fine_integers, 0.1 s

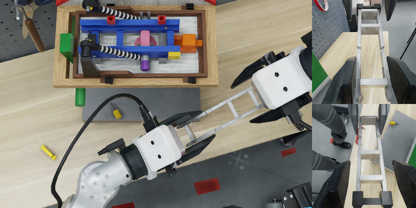R 242 -109 204, -7 64 -76, 96 24 12, 52. L 230 -41 169, 26 -95 -17, -96 -24 -13, 35. Camera 116 59 791, 26 -6 -96, -24 -97 0
24246,-10922,20397,-15385,-20660,-6958,5213,23027,-4088,16873,14888,-13001,13861,3532

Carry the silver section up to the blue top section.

24154,-10552,19793,-15393,-20670,-6941,4578,23023,-4091,16873,14886,-13000,13857,0
